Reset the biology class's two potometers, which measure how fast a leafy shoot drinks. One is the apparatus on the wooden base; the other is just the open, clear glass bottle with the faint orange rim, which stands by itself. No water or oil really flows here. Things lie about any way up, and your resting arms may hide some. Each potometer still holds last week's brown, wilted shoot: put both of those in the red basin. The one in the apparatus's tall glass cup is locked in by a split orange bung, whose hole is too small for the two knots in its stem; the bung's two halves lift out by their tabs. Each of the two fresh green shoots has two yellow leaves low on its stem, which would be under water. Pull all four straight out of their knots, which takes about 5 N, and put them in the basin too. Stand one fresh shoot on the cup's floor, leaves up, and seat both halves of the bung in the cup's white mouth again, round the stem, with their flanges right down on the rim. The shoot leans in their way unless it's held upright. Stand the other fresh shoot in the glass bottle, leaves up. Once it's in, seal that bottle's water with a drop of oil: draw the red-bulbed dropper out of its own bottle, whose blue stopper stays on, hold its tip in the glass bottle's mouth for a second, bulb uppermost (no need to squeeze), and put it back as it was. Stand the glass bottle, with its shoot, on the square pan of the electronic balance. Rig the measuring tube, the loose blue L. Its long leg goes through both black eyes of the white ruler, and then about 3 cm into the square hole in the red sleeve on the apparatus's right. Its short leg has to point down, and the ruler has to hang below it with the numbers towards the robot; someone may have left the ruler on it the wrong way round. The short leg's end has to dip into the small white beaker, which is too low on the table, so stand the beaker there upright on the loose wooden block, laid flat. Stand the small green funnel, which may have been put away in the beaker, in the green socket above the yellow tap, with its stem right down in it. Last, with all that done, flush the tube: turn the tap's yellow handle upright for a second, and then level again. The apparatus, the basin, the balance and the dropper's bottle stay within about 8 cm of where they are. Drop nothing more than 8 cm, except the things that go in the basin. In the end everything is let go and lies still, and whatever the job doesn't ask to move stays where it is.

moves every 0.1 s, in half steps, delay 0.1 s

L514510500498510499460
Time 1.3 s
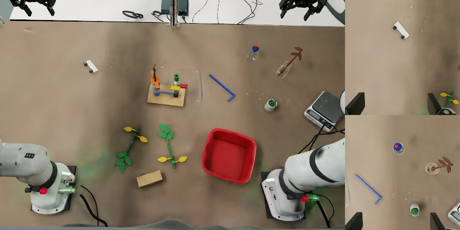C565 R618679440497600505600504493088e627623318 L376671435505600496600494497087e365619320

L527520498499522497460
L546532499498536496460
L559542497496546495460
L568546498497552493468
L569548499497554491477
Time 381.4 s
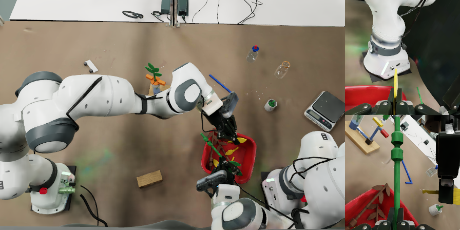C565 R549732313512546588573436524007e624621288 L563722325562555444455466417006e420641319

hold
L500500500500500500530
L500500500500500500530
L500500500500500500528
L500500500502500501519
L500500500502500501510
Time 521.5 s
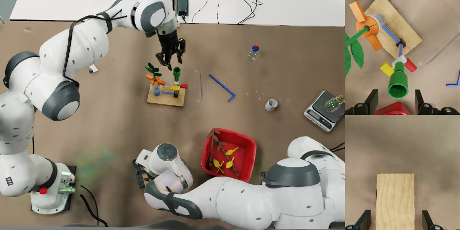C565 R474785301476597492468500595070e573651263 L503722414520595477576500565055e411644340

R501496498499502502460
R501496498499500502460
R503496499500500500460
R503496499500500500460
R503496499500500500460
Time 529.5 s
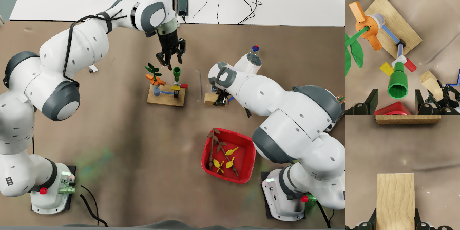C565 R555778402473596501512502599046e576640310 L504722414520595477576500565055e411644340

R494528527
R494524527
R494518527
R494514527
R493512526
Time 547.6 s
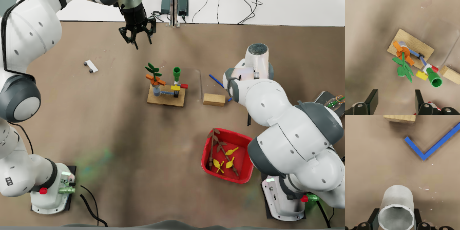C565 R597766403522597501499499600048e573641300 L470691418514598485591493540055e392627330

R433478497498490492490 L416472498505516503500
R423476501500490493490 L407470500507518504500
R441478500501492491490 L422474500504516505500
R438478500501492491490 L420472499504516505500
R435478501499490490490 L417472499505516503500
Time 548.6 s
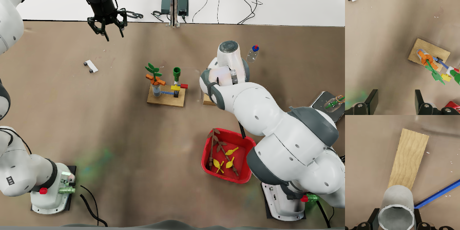C565 R569762404520598503485500599048e571642296 L445683419512599488596492528055e378621323

R463494510502496489490 L426474500504514505500
R486506507502498489490 L423474501505514503500
R505518508502500489490 L418474502507516504500
R513530506502502489490 L405472503507518507500
R512522508502502489490 L423476501506514506500
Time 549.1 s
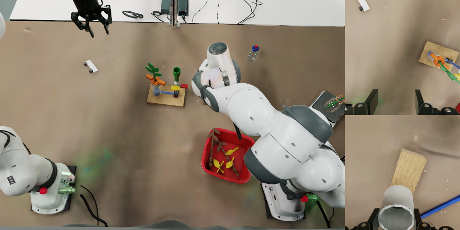C565 R560764404521598504480501598048e570644298 L431679419510599490598492521055e372620320

R510516511504502491490 L422476500507516504500
R506510513505502492490 L416476501507516504500
R504510512506502494490 L404474502506518506500
R504506512506502494490 L423478501504514505500
R505502510506502494490 L421478501506516506500
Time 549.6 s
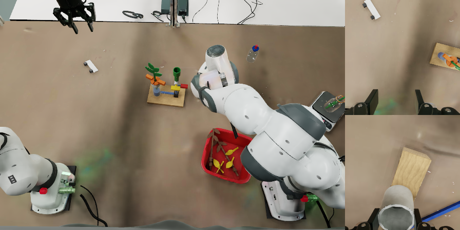C565 R561768404523597502480503598048e568646300 L415675420508599492599493512055e366619317

R505502510506502494490 L415482503507518507500
R505502510506502494490 L402482504507520507500
R505502510506502494490 L425484502506516506500
R505502510506502494490 L425500502506520506500
R505502508506502494490 L428512501507522507500
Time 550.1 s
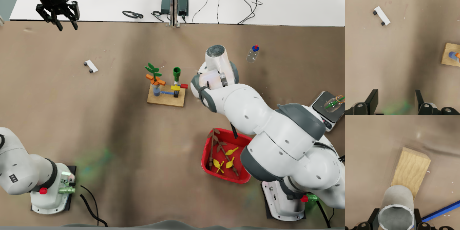C565 R561768404523597503480502598048e568646300 L402673421507600494600494504055e361618313

R506502506505502496490 L430522502509524508500
R505502503 L436520507510522506500
R506502502 L451520509510520506500
R506502502 L463518510511518505500
R506502502 L474516512511516505500
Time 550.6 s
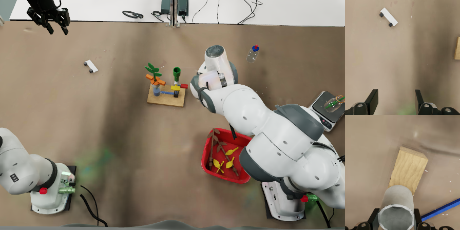C565 R561768405524597504480501598048e567646300 L392678420503600494600496493055e357618310

R506502502 L479514510509514504500
R506502502 L479510510508512505500
R504502500 L478508512508512505500
R504502500 L477506514510510506500
R504500500 L477504514509510504500
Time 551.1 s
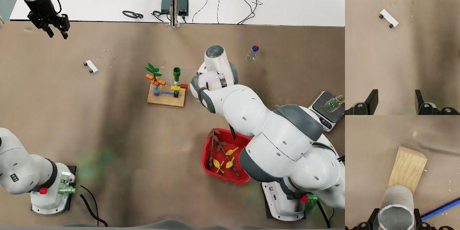C565 R561768405524597504481501598048e567647299 L390683420502600496599497486055e355618309

R504500500 L481498511509508504500
R504500500 L482494513509506504500
R504500500 L485490512508504503500
R504500500 L487488513507504504500
R504500500 L487486513507504504500
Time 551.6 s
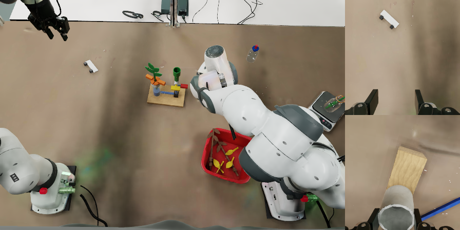C565 R561768405524597504481501598048e567647299 L388685420502600497599498484055e354618308

R504500500 L488486516507504504500
R504500500 L488486516507504504500
R504500500 L488486516507504504500
R504500500 L489486514507504504500
R504500500 L489486514507504504500
R504500500 L490486512507502504500
R504500500 L491488511505502503500
R504500500 L491488511505502503500
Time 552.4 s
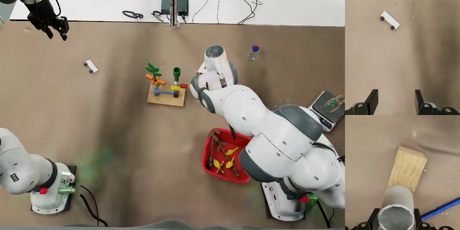C565 R561768405524597504481501598048e567647299 L388685421501600497598498483055e354618308

R504500500 L491488511505502503500
R504500500 L492488509505502503500
R506500499 L494488510505502503500
R506500499 L494488510505502503500
R506500499 L494488510505502503500
R506500499 L494488510505502503500
R506500499 L494488510505502503500
R506500499 L495490508
R506500499 L496492507
R506500499 L497494505
R506500499 L498496503
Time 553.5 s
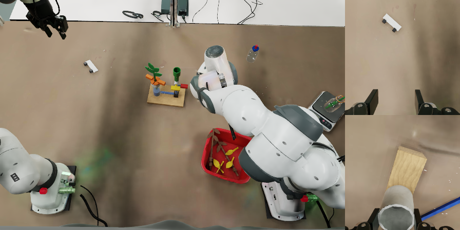C565 R561768405524597504481501598048e567647299 L387684421500600499598500482055e354618307

R506500499 L498496503
R506500499 L500496504
R506500499 L501496503
R506500499 L501498503
R506500499 L501498503
R506500499
R506500499 L498498503
R506500499 L498498503
R506500499
R506500499
R506500499
R506500499501500498525 L498514511500512500506
R506500499501500498525 L498530518500522500506
R506500499501500498525 L494552527500534500505
R504500498501500498517 L493572533499544502500
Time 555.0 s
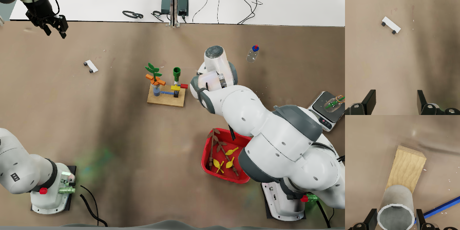C565 R561769405525597505481500598055e567647299 L387684422500600500597500477061e354618307

R499498494500500500508 L491584537497548501500
R496496495 L492588538497550501500
R487466491 L495586537497552498500
R479438491 L499584535497552498500
R480438490 L502562523498536496500
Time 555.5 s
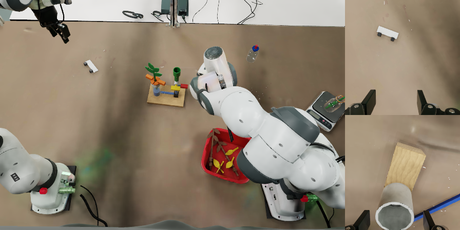C565 R562768406526596506481499598073e566648298 L384697430498600501584502445062e358618313

R478422486 L504562524498536496500
R479412481493500500500 L505564525496540495500
R483426482492500502500 L502574530496546495500
R487448482492500502500 L500582533495550497500
R496470483492500502500 L499584535497550498500
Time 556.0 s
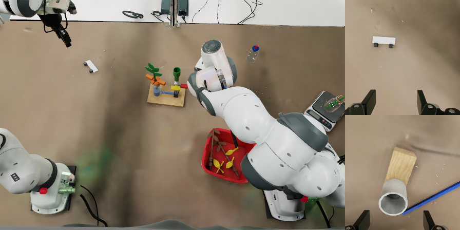C565 R558757406526596509480497598073e568646294 L383708436499600501565502424062e363619318

R504480483490502501500 L499586535497550498500
R505482484491502499500 L498584537497550498500
R504482486491502499500 L495584537497552498500
R503482488493500500500 L492584538497552498500
R503482488493500500500 L492582538497552498500
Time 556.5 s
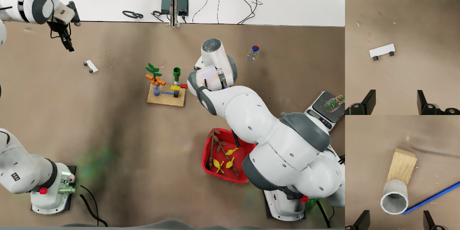C565 R557756406526596508481497598073e568645294 L382722442499600501535501406062e370621326

R503482488493500500500 L493580541498550499500
R503482488493500500500 L495578542498550499500
R503482488493500500500 L496578543498550499500
R503482488493500500500 L497578546498552499500
R499484487492500502500 L497578546498552499500
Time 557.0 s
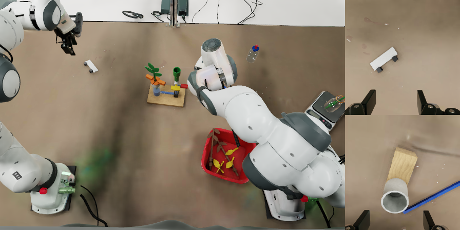C565 R558756406526596507480498598073e569645294 L380736448499600501501501400062e376625335

R497488491493500503500 L496578547498552499500
R494492494 L496578547498550499500
R498498496 L496578547498550499500
L496580547498550499500
L496580547498552499500
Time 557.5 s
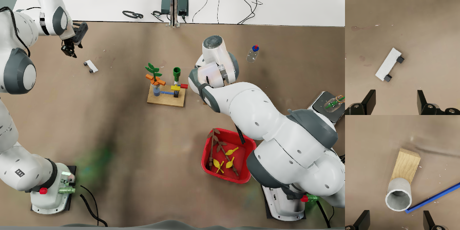C565 R557754404525597505480500598073e571643295 L378748455499600501470500405062e381631344

L496580547498552499500
L496578547497550498500
L498558537497536498500
L499552535498530499500
L501544532499526497500
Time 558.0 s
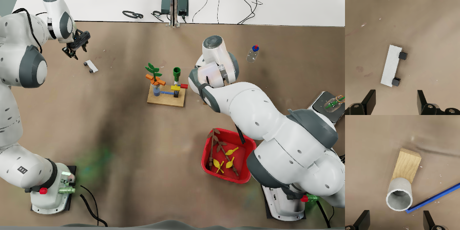C565 R558754404525597504480501598073e571643295 L376762462499600500439499421062e382639355

L503542528499526497500
L504540524499522497500
L503530518499514497500
L504526517499510497500
L505524515499510497500
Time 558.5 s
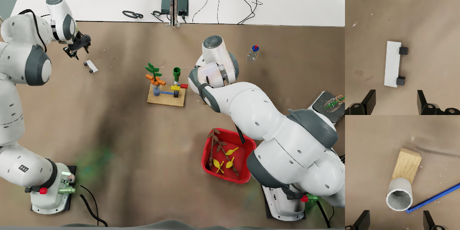C565 R558754404525597504481501598073e571643295 L376768465498600500428499431062e382644359

L503524514499510497500
L503526514499510497500
L502528516499512497500
L503526514499508497500
L505520510
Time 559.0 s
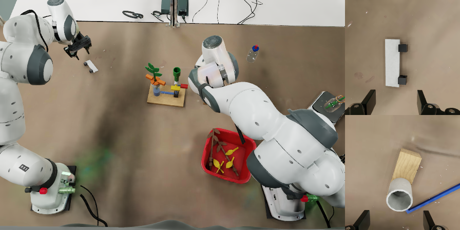C565 R557754404525597504480501598073e571643295 L376771467498600500423499437062e382646361

L505516508e490510512
L506512506e489508510
L502508504
L498506503
L499506502
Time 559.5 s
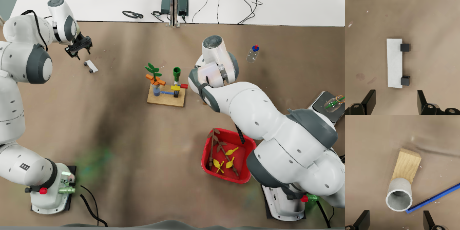C565 R557754404525597504481501598073e571643295 L376772468500600500422500438062e381647362

L500506500
L500508500
L498508499
L497506501
L497506501
L497506501
L498508499
L498508499
L499534497
L502558497500500500500
L501556498
L500562496
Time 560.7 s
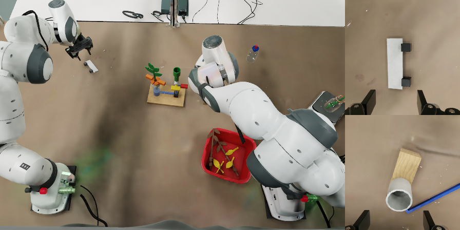C565 R557754404525597504481501598073e571643295 L377775468500600501421500438062e381648364

L500558496
L502554497
L504544498e489518517
L504538498e486516515
L503532499
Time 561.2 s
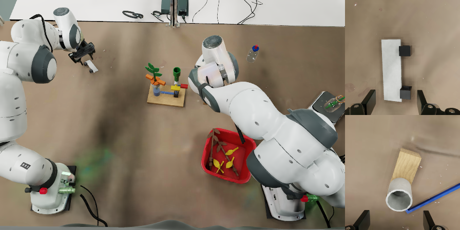C565 R557754404525597504481501598073e571643295 L377784467499600501421500439062e381652367

L497528501
L497522501
L500522500
L499522502
L499524502
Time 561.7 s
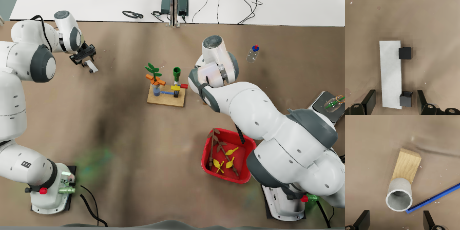C565 R557754404525597504481501598073e571643295 L377788467500600501421501439062e380653368

L499526502
L499520502e489512510
L499516502e489510510
L500500500500500500500
hold
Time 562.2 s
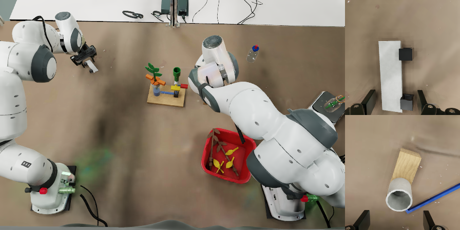C565 R557754404525597504481501598073e571643295 L377789467500600501420501439062e380654369

hold
hold
L500500496
L500500496
L500500496
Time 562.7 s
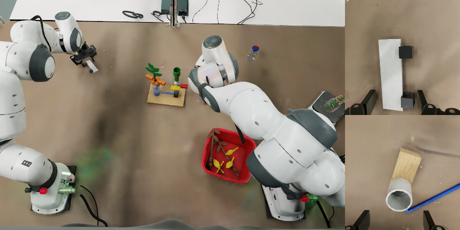C565 R557754404525597504481501598073e571643295 L377789468500600501420501440062e378654369

L500500496
L500500496
L500500496
L502500494
L500500496
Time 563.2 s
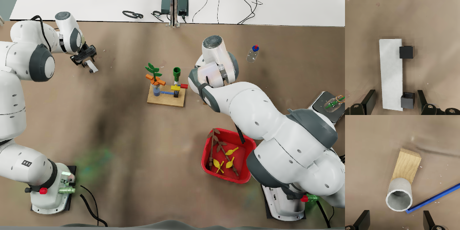C565 R557754404525597504481501598073e571643295 L377789468500600501421501439062e378654369

L500500496
L500500496500500500460
L500500496500500500460
L502500494500500500460
L501504491498500499460
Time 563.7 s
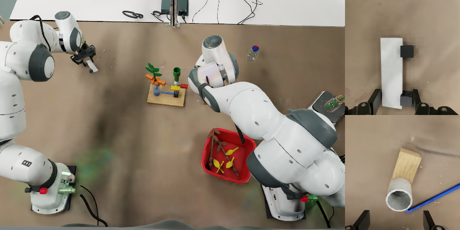C565 R557754404525597504481501598073e571643295 L377789468500600502421501439047e378654369

L501504491498500499460
L501504491498500499460
L501504491498502499460
L501504491
L501504491
L501504491
L501504491
L501504491
L501504491
L501504491
L501504491
L500504493
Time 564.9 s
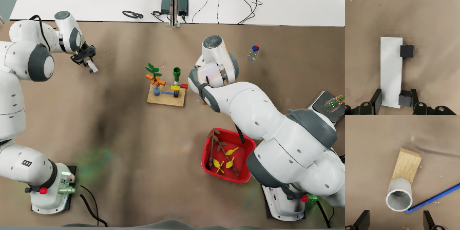C565 R557754404525597504481501598073e571643295 L377789468501600502421501439045e378654369

L499504494
L499504497
L499504497
L499504497
L499504497
L499504497
L499504497
L499504497
L499504497
L499504497
L498504499
R502470501506506506460 L498486499
R504440500511512512460 L498468499
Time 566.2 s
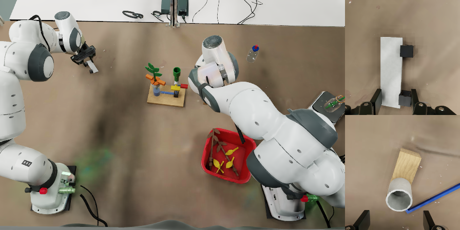C565 R557754404525597504481501598071e572642294 L377789467501600501420501440045e378653368

R507408500518520521460 L498442499
R509392489519526526467 L499414502
R514400483520528532476 L498418506
R520414480518530535486 L497432508
R531442482517532540495 L494454506
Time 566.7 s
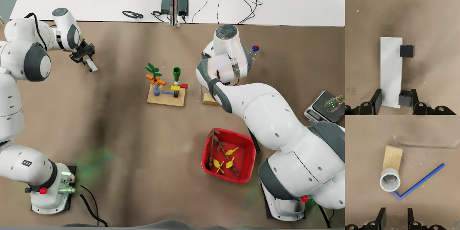C565 R560734407517598515492486599028e578638285 L378783466502600500421502439045e377650366

R540464485519532541500e559478438 L491470506
R551488490519534541500 L490476508
R559502490520534539500 L491474511
R561514490517534540500 L491474513
R566520490518534538500 L494474513
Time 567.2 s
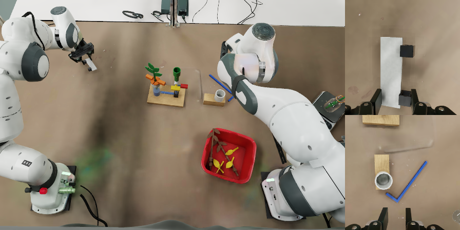C565 R566726406498597524513477596026e587634275 L378781466502600500421502439045e377649365

R570528490517530537500 L498480511
R573532490516528539500 L499488509
R573542490516528539500 L500492507
R573550490513528539500 L500492507
R569564489510526540500e570460531 L500492507
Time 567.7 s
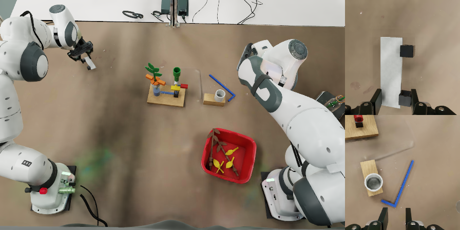C565 R578729407479590537541474587026e595632271 L377779466502600501420502440045e377648365

R564574489509524541500e579452555 L500492507
R556590491505522541500 L498492506
R549602491503522540500 L500492507
R539612492501520536500 L500494507
R533618493498518532500 L500496507e491502503
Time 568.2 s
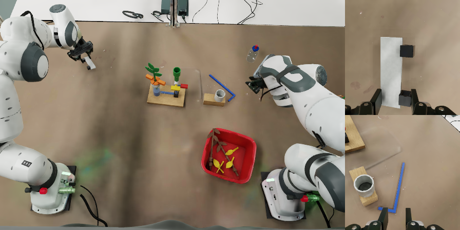C565 R588738406463580547559481579026e604626277 L377778466501600501420502440045e377648364

R523596494499512521500 L500496507e491502503
R522590495498510518500 L500498507
R514578500499510516500 L503498507
R511570502499510516500 L503498507
R507564504499508516500 L505498508500494500490
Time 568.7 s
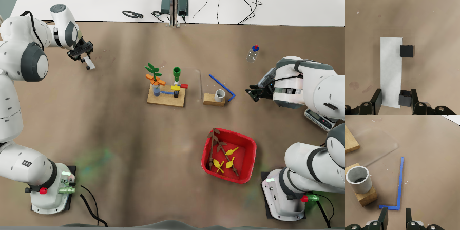C565 R592755405454573551568492573026e613621297 L377778466500600501419500441045e377648364

R505548503500504512500 L505498508501494498490
R503542502499504509500 L505496508501494498490
R502536501499504509500 L505496508
R503534499499504509500 L505498508
R504534498502504508500 L505498508
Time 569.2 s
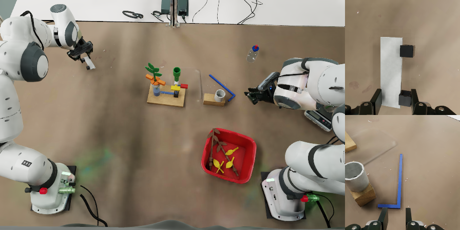C565 R592761406451570552570496571026e618621308 L377778466500600501419500441045e377648364

R506534499502504508500 L505498508
R505534496500504507500 L505498508
R505534496500504507500 L505498508
R505528496498504506500 L503498507
R505522496 L501498506
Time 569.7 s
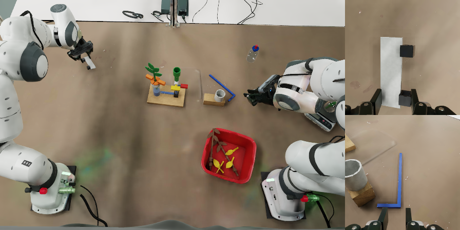C565 R592765406449568553572499570026e622622314 L377778467500600501420501440045e377648364

R504516498 L500500504
R502512497
R503512495
R504512493
R503512492
